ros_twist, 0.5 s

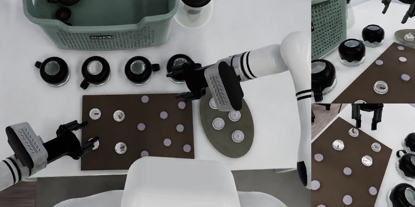R 339 -41 122, 5 68 -73, 84 36 40, 49. L 240 184 60, 46 -68 -57, -83 -56 0, 36. Camera 71 21 1014, 24 -1 -97, -4 -100 0

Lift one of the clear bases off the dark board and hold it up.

right_twist: {linear: {x: -0.003, y: -0.003, z: -0.017}, angular: {x: -0.35, y: -0.38, z: 0.53}}
right_gripper: {position: 0.047}
left_twist: {linear: {x: 0.001, y: 0.001, z: 0.000}, angular: {x: 0.00, y: 0.00, z: 0.00}}
left_gripper: {position: 0.036}
